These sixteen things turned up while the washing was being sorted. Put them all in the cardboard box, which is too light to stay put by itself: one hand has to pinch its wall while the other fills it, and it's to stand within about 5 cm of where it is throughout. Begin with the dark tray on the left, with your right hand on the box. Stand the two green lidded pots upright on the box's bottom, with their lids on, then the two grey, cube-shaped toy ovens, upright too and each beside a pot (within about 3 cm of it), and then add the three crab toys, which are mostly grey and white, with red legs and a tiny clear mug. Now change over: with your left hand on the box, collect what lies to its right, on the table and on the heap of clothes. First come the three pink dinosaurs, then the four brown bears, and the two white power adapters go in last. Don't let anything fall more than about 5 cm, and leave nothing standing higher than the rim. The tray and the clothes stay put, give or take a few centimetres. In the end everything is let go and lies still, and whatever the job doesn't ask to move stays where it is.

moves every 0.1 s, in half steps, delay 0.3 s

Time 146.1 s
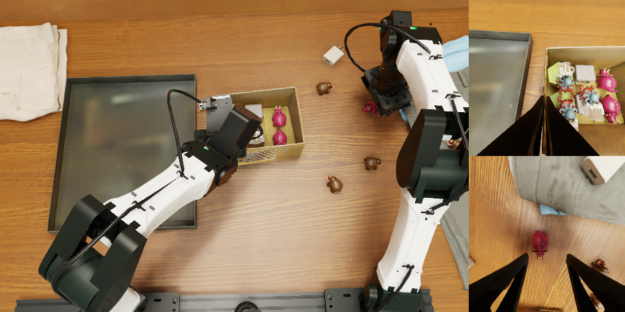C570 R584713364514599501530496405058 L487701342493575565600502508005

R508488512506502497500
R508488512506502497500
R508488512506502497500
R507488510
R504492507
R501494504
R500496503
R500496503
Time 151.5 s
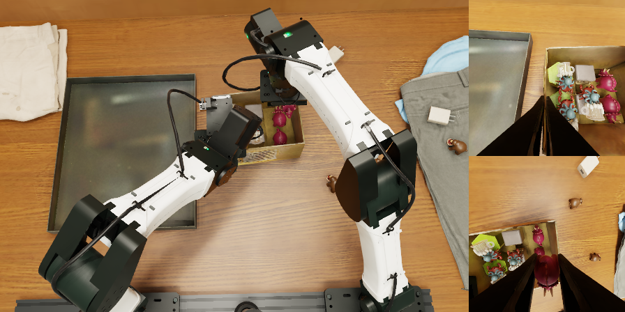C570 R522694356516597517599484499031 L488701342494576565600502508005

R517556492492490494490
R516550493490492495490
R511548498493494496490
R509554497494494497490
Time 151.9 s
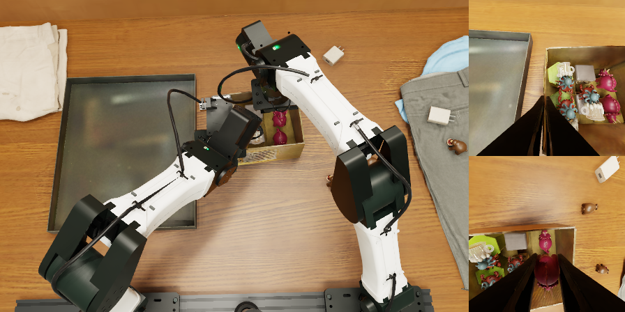C570 R522703358516597519598483504031 L488701342494576565600502508005

R510554493492496497490
R510546490492496497490
R509538492492496497490
R506534492492494497490
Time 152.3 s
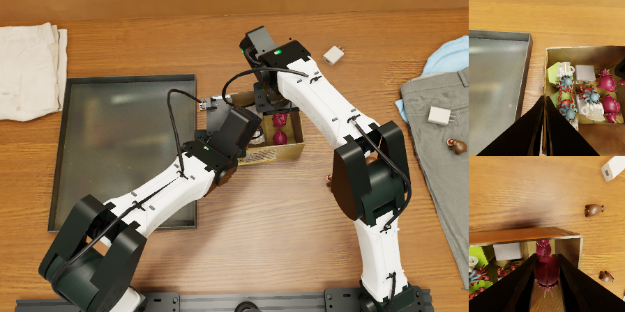C570 R523708359516597519598483505031 L488701342494576565600502508005

R506534492493494498490
R506534492493496498490
R506532489493496498490
R505528487493496498490
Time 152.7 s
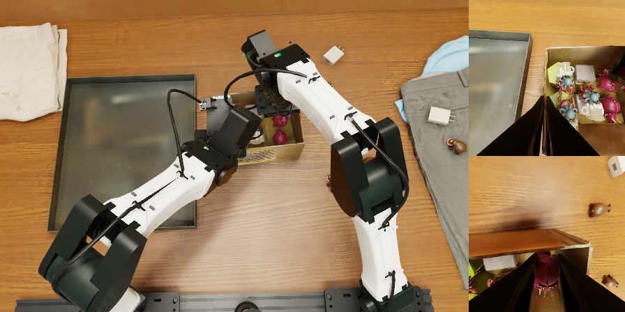C570 R524712360516597519598483505031 L488701342494576565600502508005

R503526486493496498490
R503526486492496497490
R503526486492496497490
R503526486493496498490
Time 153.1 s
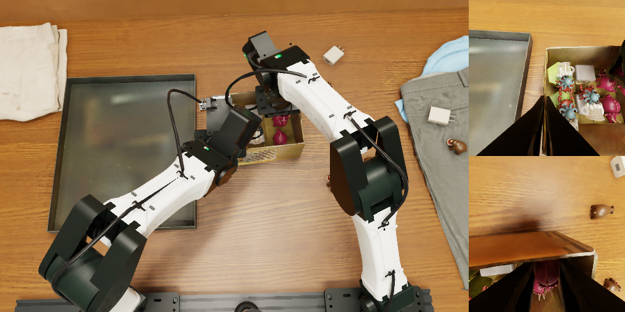C570 R524713361516597519598483505031 L488701342494576565600502508005

R503526486492496497490
R505526485492496497490
R503524486492496497490
R503524486492496497490
R503524486492496497490
R503524486492496497490
R503524486492496497490
R503524486493496498490
R503524486493496498490
R503518489493498498490
R503514492493498498490
R502508493493500498514
R502504496493500498509
R499504499494500500507
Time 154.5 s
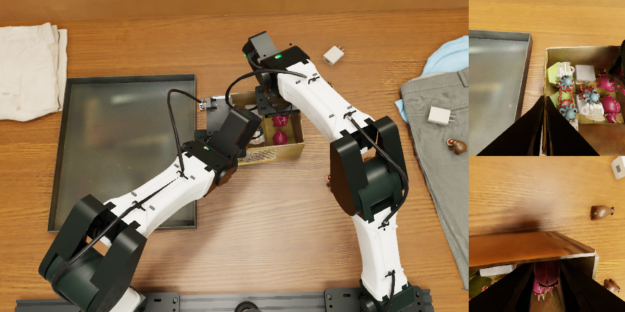C570 R524713361516597519598483506031 L488701342494576565600502508005

R500492503
R497460503
R494434500
R494398500
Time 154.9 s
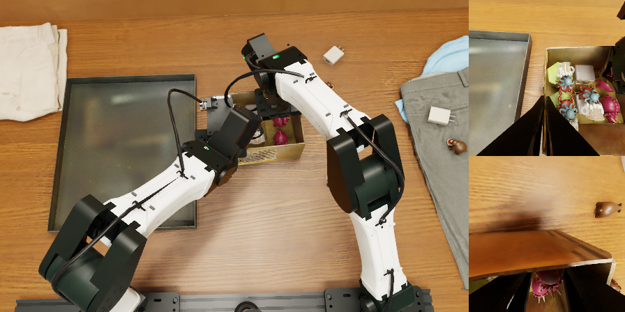C570 R524715360517597516598482507040 L488701342494575565600502507005

R492374500510500505500
R502368482515494508500
R512364464521488511500
R527390441522480515505
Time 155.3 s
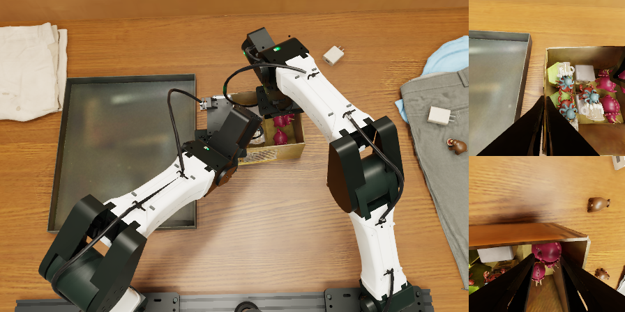C570 R525707357519598510598480508039 L488701342494575565600502507005

R536420433524474516505
R542454428519472515500
R542472422514468515500
R538476423514466515500
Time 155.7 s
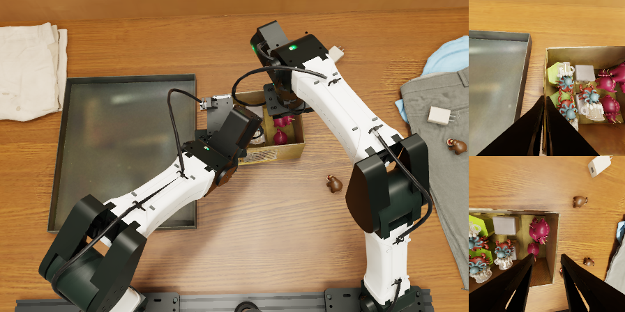C570 R529694350514597520598483513044 L488701342494575565600502507005

R533472425514466517500
R532470426515466519507
R530474427515466519507
R528476427515466519500
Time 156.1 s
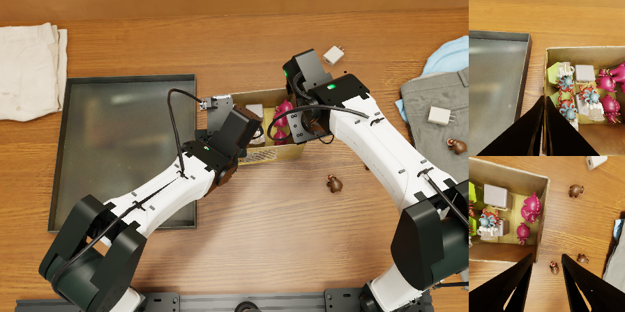C570 R539695337507596527596486526044 L488701342494575565600502507005

R525480427514464520500
R525482427515464522500
R522482430516462523500
R514504442516462523506
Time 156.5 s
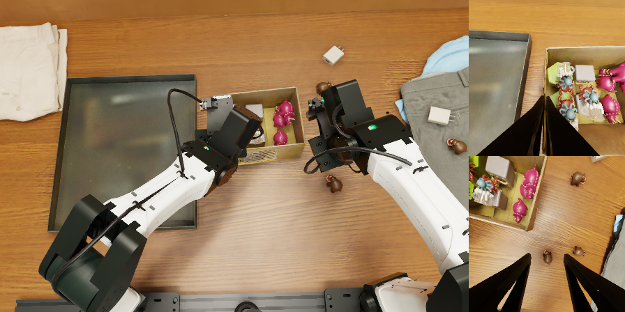C570 R547695324497595531592491537050 L488701342494575565600502507005

R506524456516462523506
R498534463512464519500
R486532480511470517500
R477522497512476513500
